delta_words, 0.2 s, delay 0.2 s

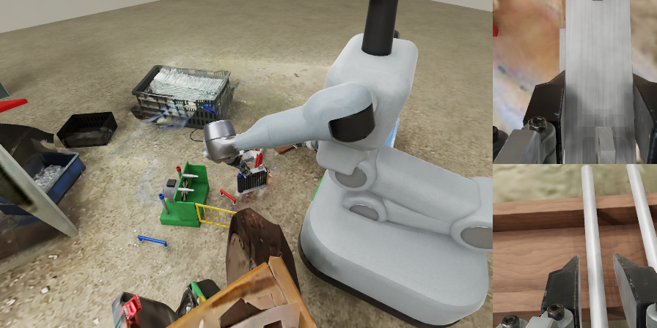R 281 1048 1221, -44 58 69, 84 0 54, 20. L 26 982 900, 53 82 21, 37 0 -93, 29. Camera 1090, 0 71 70, 100 0 0

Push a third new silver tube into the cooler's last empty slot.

R left 7 down 5 away 8 tipaway 0 close 1 L right 0 close 29
